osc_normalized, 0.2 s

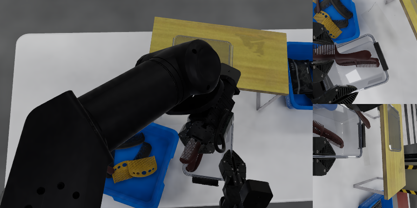R 406 -19 128, 81 -8 -57, -13 -99 -5, 4. L 427 88 196, -11 5 -99, -47 -88 1, 32. Camera 294 210 869, 33 -4 -94, 0 -100 4

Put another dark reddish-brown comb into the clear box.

[0.000, 0.000, 0.000, 0.000, 0.000, 0.000, 1.00, -0.009, -0.161, -0.049, 0.014, 0.020, 0.033, 0.66]
